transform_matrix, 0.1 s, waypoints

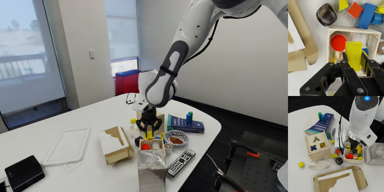R 577 -15 125, 0 0 -100, -72 -69 0, 29. Camera 155 518 612, 60 -71 -37, -77 -63 -4
matrix: 0.693 -0.721 -0.005 0.577 -0.721 -0.693 0.000 -0.015 -0.003 0.004 -1.000 0.125; gripper: 0.029

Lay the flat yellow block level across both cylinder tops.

matrix: 0.688 -0.726 0.000 0.574 -0.726 -0.688 -0.005 -0.043 0.003 0.003 -1.000 0.135; gripper: 0.000
